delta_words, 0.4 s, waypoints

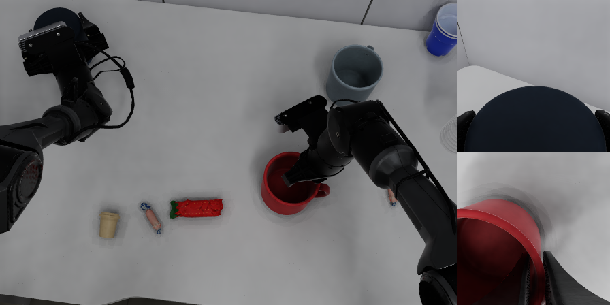R 140 812 248, -12 99 3, 86 9 51, 9. L -309 791 509, -38 26 89, 92 0 39, 86. Camera 874, 0 95 33, 100 0 0

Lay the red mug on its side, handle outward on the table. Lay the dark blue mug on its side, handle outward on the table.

R left 3 up 40 near 5 tipaway 7 tipright 1 close 9 L left 1 up 16 near 1 tipaway 0 close 41
